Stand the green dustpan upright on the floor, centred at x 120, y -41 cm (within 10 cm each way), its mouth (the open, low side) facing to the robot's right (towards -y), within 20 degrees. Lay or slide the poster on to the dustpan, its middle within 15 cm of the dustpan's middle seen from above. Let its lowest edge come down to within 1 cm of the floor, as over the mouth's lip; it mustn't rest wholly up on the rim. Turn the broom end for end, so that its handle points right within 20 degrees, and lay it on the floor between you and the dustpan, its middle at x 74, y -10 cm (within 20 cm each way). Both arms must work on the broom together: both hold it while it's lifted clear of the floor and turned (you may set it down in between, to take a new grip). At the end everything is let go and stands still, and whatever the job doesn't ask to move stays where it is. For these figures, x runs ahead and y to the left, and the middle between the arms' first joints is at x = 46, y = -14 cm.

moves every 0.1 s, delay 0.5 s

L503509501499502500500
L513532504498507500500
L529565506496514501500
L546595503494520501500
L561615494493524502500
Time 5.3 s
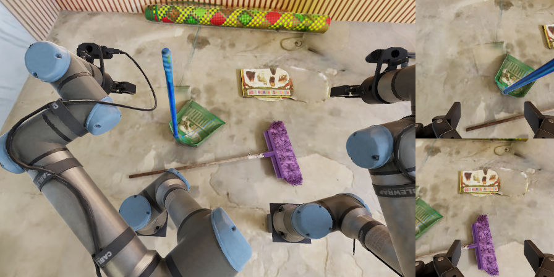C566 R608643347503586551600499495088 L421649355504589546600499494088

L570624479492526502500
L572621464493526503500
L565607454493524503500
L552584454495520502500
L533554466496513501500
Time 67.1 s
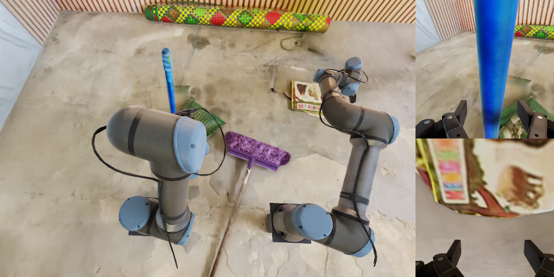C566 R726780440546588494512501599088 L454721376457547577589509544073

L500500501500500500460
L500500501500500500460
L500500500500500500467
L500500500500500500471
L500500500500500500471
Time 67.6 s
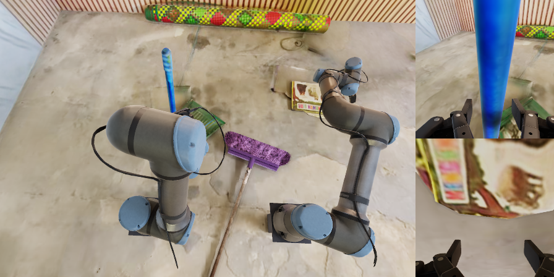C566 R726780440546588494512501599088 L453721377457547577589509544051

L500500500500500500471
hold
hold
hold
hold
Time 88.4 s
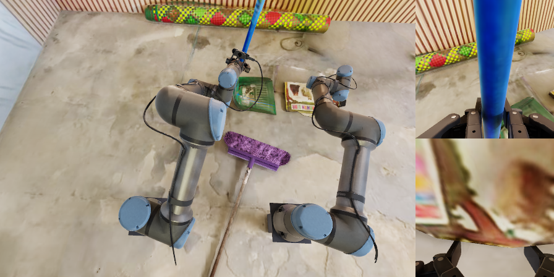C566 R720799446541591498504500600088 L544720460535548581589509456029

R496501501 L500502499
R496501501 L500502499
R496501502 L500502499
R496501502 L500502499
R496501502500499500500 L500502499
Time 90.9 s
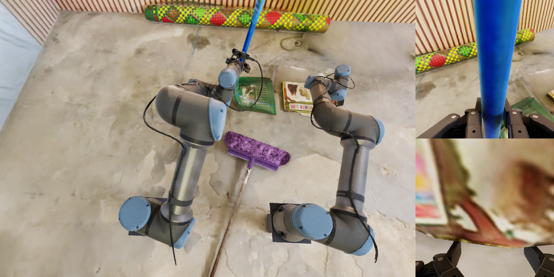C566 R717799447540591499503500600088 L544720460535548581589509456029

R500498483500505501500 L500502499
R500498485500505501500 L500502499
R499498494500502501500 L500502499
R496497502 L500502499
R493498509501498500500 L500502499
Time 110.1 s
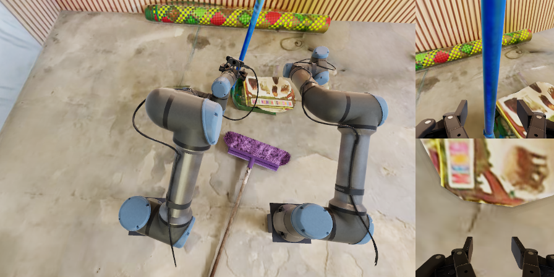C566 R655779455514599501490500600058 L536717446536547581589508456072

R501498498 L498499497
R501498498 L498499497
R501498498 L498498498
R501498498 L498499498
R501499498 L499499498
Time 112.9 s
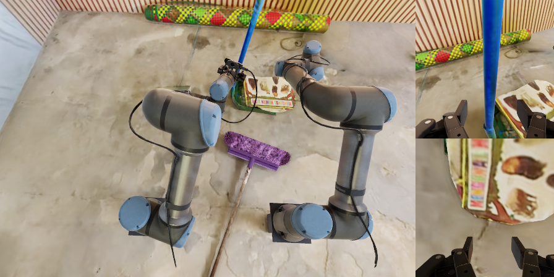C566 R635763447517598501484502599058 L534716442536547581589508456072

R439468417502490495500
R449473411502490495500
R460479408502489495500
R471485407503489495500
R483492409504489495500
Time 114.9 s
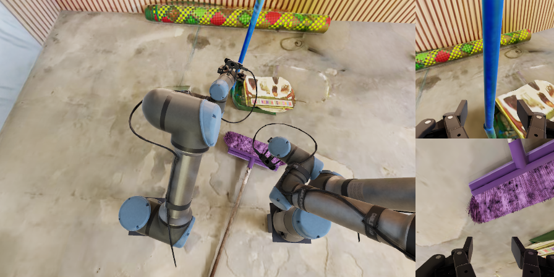C566 R587744336533590528435500576058 L534716442536547581589508456072

R498501499
R489503498500499500500
R477506497500497501500
R463509494499495501500
R452511490499494502500
R442513484498494501500
R435515477498493501500
R431518469498493501500
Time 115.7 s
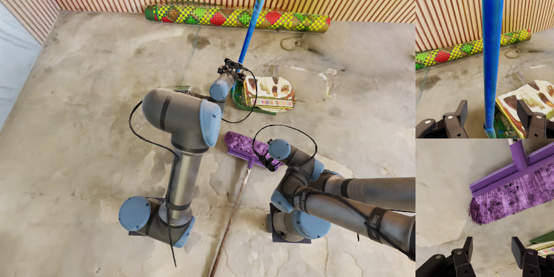C566 R586745335533590529435500576058 L534716442536547581589508456072

R430520459499492501500
R431522451499492500500
R434523442499491500500
R440525435499491499500
R449526428500491499500
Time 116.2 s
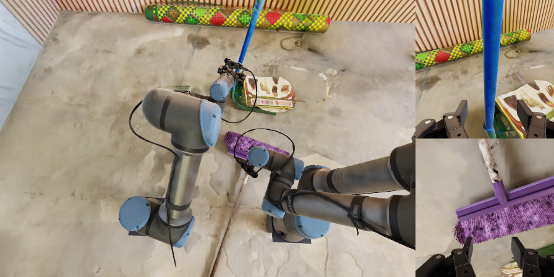C566 R562751329528591529428500569058 L534716442536547581589508456072

R458526424501491498500
R468526422502491499500
R477525423503491499500
R487525427503492499500
R495524432504493498500
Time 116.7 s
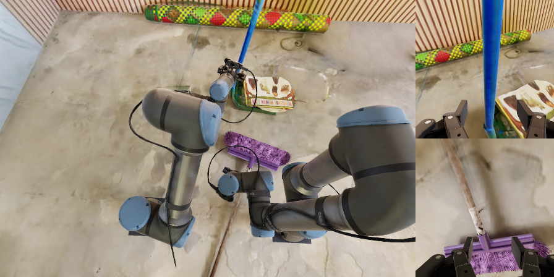C566 R532761306524592532419501559058 L534716442536547581589508456072

R501522438504493499500
R505520446504494499500
R508517455503495500500
R509514464503496500500
R508510474502497501500
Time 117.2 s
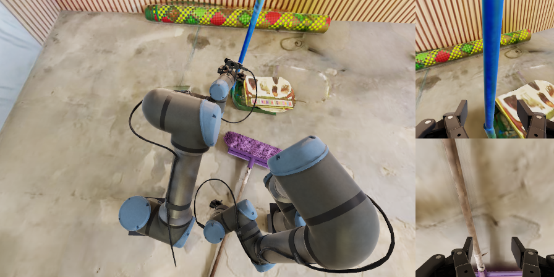C566 R520772272522590538412501547058 L534716442536547581589508456072

R505506484
R502503493
R501501498
hold
hold
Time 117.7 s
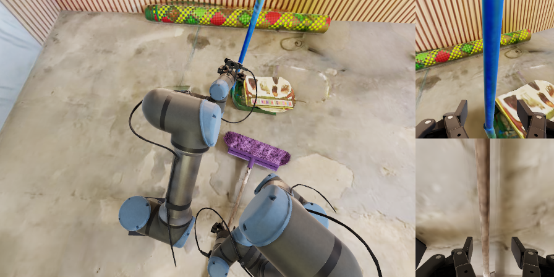C566 R521780251519587545408500540058 L534716442536547581589508456072

hold
L506507493498501500500
L521525474490503499500
L543550443480504498500
L559572410469505499500
L563587378463505501500
L540559413474504502500
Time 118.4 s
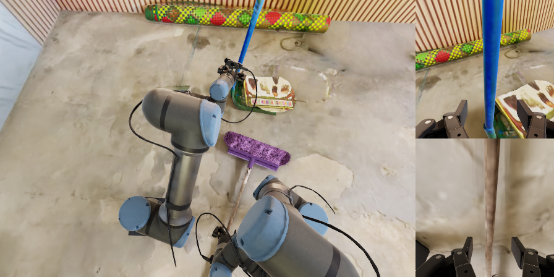C566 R522781248518587545408499539058 L534716442536547581589508456072

L532560398473502504500
L524564377469501507500
L521556388472501506500
L507548389474500509500
L496544383474500512500
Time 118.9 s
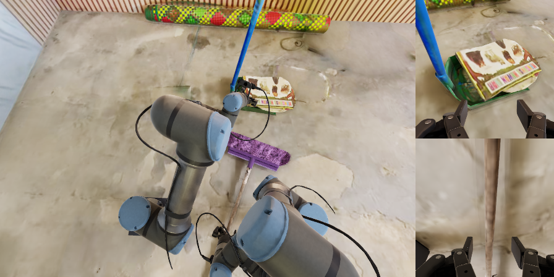C566 R522781248518587545408499539058 L553743408540574555586490451072

L496538396478500511500
L489527414482500510500
L486520428486499510500
L484520425486499510500
L492508467494499505500
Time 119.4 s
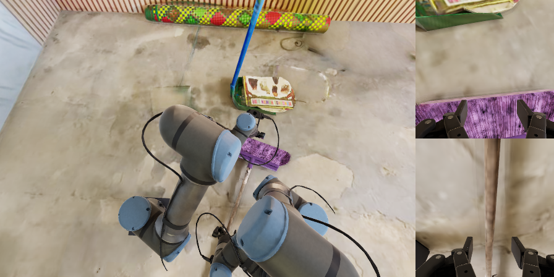C566 R522781248518587545408499539058 L560767360530593520588481456072

L498502492
hold
hold
hold
R500506500 L500506500500500500492
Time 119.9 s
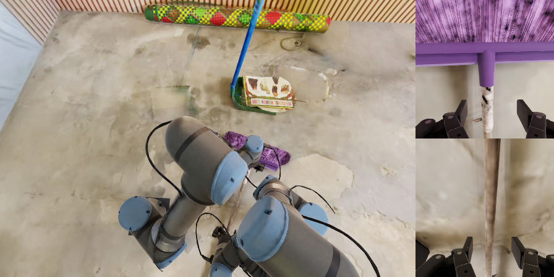C566 R522781248518587545408499539058 L553778322514599494591485461072

R500511500 L500511500500500500492
R500515500 L499515500500500500492
R500510499 L499511500
R499509499 L499511500500500500494
R499509499 L499511499500500500494
R499510499 L499512499500500500494
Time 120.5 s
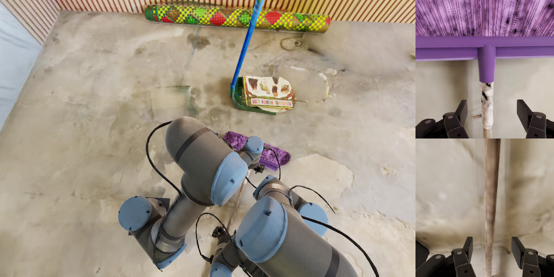C566 R522782248518587545408499539058 L553780321513599494591485461068

R499509500 L499510499
R499508500 L499509499
R499506500 L499507500
R500505500500499500494 L500507500500500500494
R499505499500499500494 L500506500500500500494
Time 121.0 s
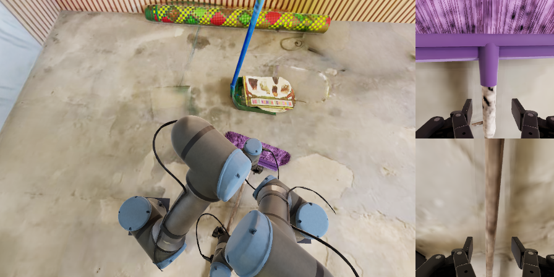C566 R522787248518587545408499539058 L553784321513599494591485461058

R499506500500499500495 L500507500500500500495
R499505500 L499506500
R499505500 L499506500
R499504500 L499505500
R499504500 L499505500
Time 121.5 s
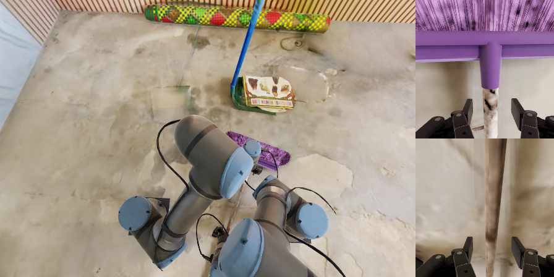C566 R522790248518587545408499539055 L553788321513599494591485461055

R499503500 L499505500
R499503500 L500505500
R499503500 L500504500
R499503500 L500504500
R499503500 L499504500
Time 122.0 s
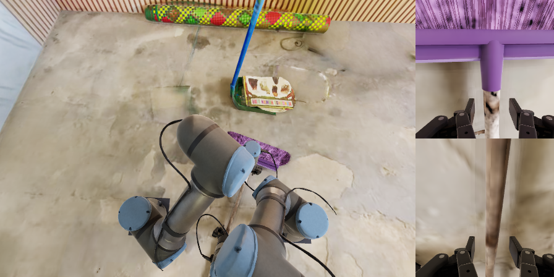C566 R522793248518587545408499538052 L553790321513599494591485461052

R499502500 L499503500
R499502500 L499503500
R499502500 L500503500
R499503500 L500504500
R499503500 L500504500
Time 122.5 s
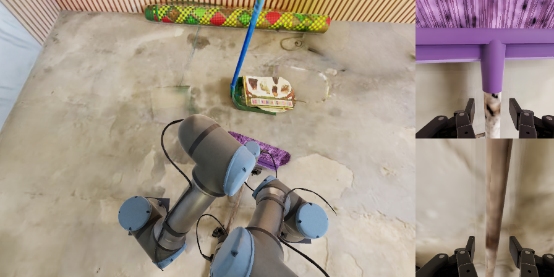C566 R522794248518587545408499538052 L553791321513599494591485461052

R499503500 L499504499
R499503500 L499504500
L499503500
R499501500500500500460 L499503499499500500460
R499500500500500500460 L500501500500500500460
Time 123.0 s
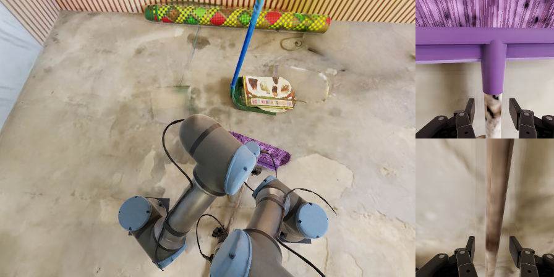C566 R522795248518587545408499538052 L553792321513599494591485461052

R499500500500500500460 L500501500500500500460
R500500500500500500463 L499501500500500500462
R500500500500500500478 L499501500500500500477
R500500500500500500481 L499502500500500500481
R500500500500500500481 L499502500500500501481
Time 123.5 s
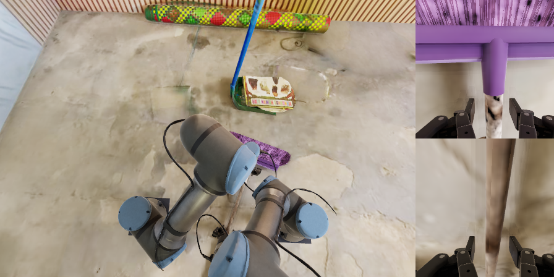C566 R522796248518587545408499538045 L553793321514599494591485461045

R500500500500500500481 L499502500500500501481
L499502500
L500500500
R500500500 L500500500
hold
hold
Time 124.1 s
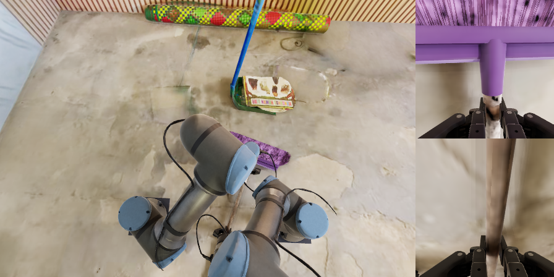C566 R522796248518587546408499538020 L553793321514599494591485461020

hold
hold
R500494500 L500495500
R500488500 L501490500
R501483500 L501485499
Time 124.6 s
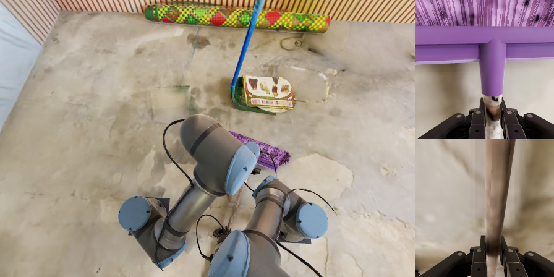C566 R522796248518587545408499538020 L553792321513599494591486461020

R500484500 L501486499500500499490
R499487501 L497487502
R497489503500499500490 L492489504500498499490
R496490504500498500490 L488489507
R495490504500497500490 L487490507500497500490
R495490505500497500490 L488490507500497500490
R495490504500497500490 L488490506500497500490
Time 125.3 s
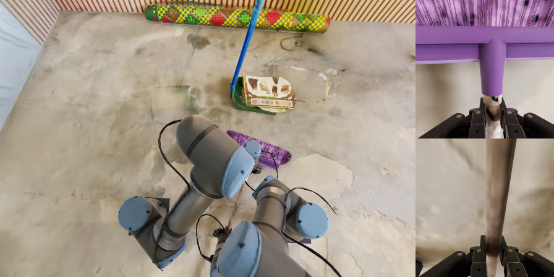C566 R522790248518587545408499538020 L553788321513599494591485461020

R495490504500497500490 L488489506500497500490
R496490504 L489490506
R495493504500497500490 L487493507500497500490
R495496504500497500490 L486496507500497500490
R494499505500496500490 L484498507500496500490
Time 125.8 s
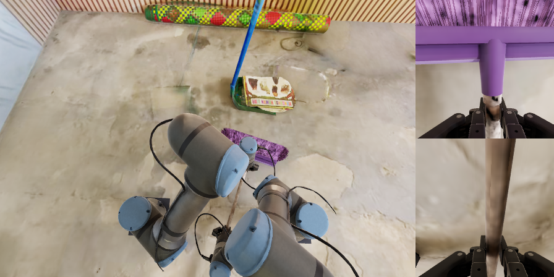C566 R520786250516587546406499535020 L548784324514599494592485465020

R494499505500497500490 L485498507500497500490
R494499505500497500490 L485498507500497500490
R494498505500497500490 L485497507500497500490
R494498505500496500490 L485498507500496500490
R494498504500496500490 L485498506500496499490
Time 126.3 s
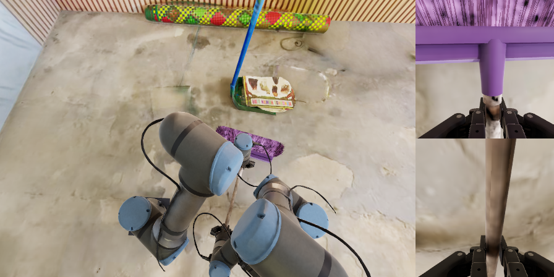C566 R518783251514587547405499531020 L543781327514599495594485469020

R494499505500496500490 L485499507500496499490
R494499505500497500490 L485499506500497499490
R493500505500497500490 L485499507500497500490
R494500505500497500490 L485499507500497500490
R494501505500497500490 L484499507500497500490
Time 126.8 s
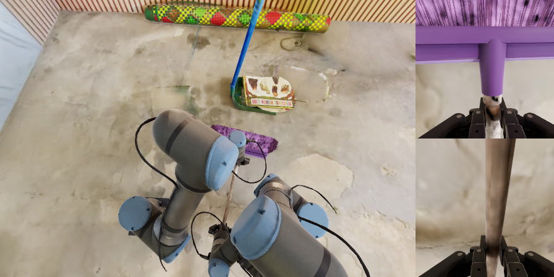C566 R516782253512587548403499526020 L536780330514599495595485474020

R494500505500497500490 L484500507500497500490
R494500505500497500490 L484499507500497500490
R494500505500496500490 L485500507500496500490
R494501505500496500490 L485499507501496500490
R495501506500496500490 L485499507501496500490
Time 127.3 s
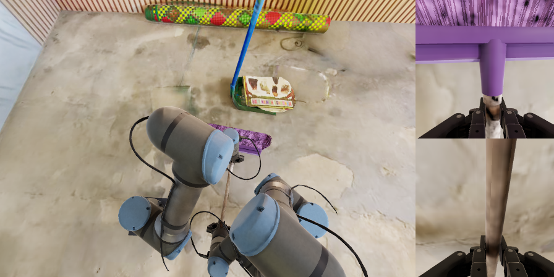C566 R513782256509587548402499520020 L530780333515599496597485479020

R494500506500497500490 L484499507500497500490
R494500506500497500490 L484499507500497500490
R494500506500497500490 L484499507500497500490
R494500506500496500490 L484499506500496500490
R494500506500496500490 L484499507500496500490
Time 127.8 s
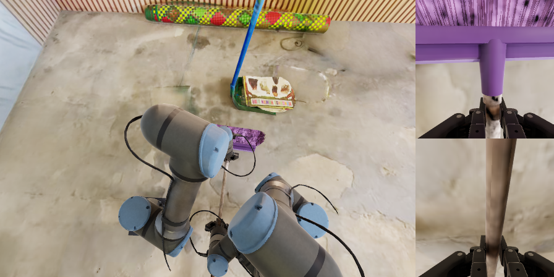C566 R510783258507587549401499515020 L523780336515599497598485485020

R495500506500496500490 L485499506500496499490
R495500506500497500490 L485500506501497499490
R495500506500497500490 L485500506500497499490
R494501507500497500490 L485500506500497500490
R494501506500496500490 L484500506500496500490
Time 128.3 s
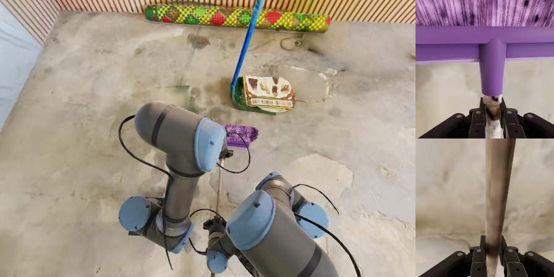C566 R508783261504587549400499510020 L516780339515599498598485490020

R494500506500496500490 L484499506500496500490
R495500507500496500490 L484499506500496500490
R495500507500497500490 L485499507500497500490
R495500506500497500490 L485499506501497500490
R494500507500497500490 L484500506500497500490
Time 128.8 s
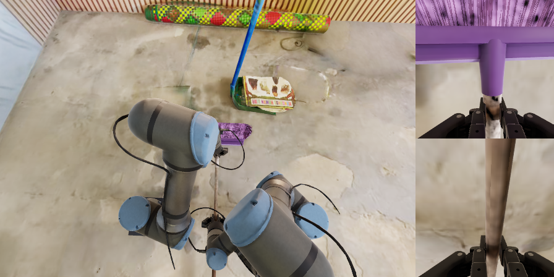C566 R505783263501587549400499504020 L509781342515599498599485495020

R494500507500496499490 L484499506500496500490
R494501507500496499490 L484500507500496500490
R495500507500496500490 L484499506500496500490
R494500507500496500490 L484500506500496500490
R495500507500496500490 L484499506500496500490
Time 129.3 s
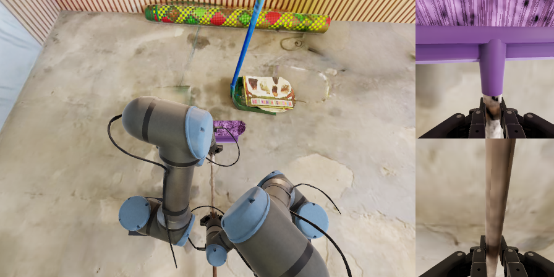C566 R503783266498587549400499499020 L502781345515599499599485501020

R495501507500496500490 L484500505500497500490
R494501506500497500490 L484500505500497500490
R494500507500497500490 L485500506501497500490
R495500508500497500490 L485499506501496500490
R495500508500496500490 L484499506500496500490
